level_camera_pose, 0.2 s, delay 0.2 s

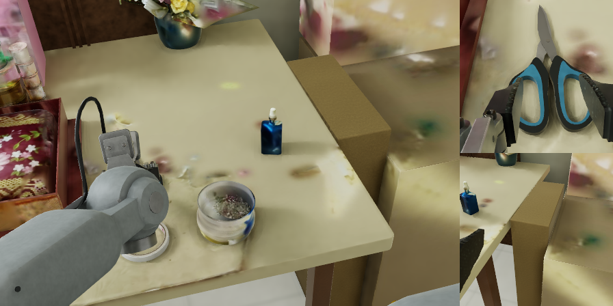R 433 478 602, -45 24 86, 88 -3 47, 100. L -208 630 708, -19 57 80, 97 1 22, 43. Camera 696, -3 64 77, 100 5 0
R608620400455524586588497547100 L448658427481557580597501522043

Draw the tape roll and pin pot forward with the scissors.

L450648420482556580598500522043
